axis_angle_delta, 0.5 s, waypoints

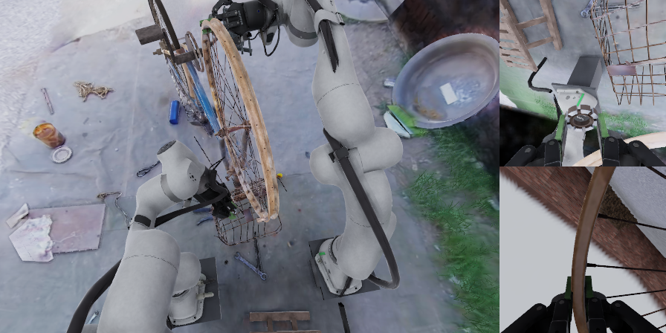R 572 82 1005, -22 98 1, -71 -15 -69, 17. L 181 85 556, -39 -46 -80, 92 -19 -34, 39. Camera -103 66 1447, 46 -7 -89, -16 -99 0

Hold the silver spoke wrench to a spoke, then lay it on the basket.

right position: 0.1 0.2 0.3; rotation: -0.08 -0.98 -0.17 0.5; gripper: 0.0
left position: 1.1 2.2 -7.2; rotation: 0.15 -0.69 -0.71 24.3; gripper: 0.0
